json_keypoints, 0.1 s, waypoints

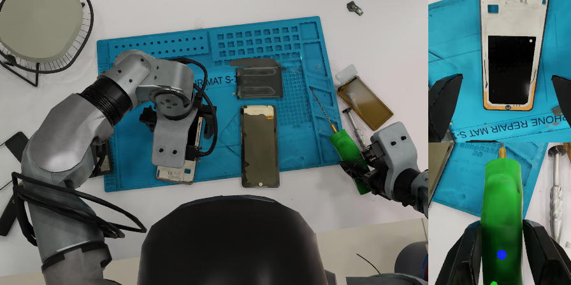R 182 -228 53, 46 40 -79, 36 -90 -25, 32. L 254 68 57, -17 3 -98, 21 98 -1, 82. Camera 110 20 730, 18 -1 -98, -7 -100 0
{"right": {"points": [126.6, -276.0, 147.5, 172.7, -204.0, 59.3, 191.4, -251.1, 46.1]}, "left": {"points": [274.5, 64.8, 175.2, 264.8, 117.7, 56.4, 243.0, 18.3, 57.5]}}

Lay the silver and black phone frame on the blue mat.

{"right": {"points": [127.5, -276.9, 147.3, 176.3, -212.2, 57.0, 189.3, -243.9, 48.2]}, "left": {"points": [275.3, 64.8, 175.3, 264.4, 117.7, 56.7, 243.1, 18.2, 57.9]}}
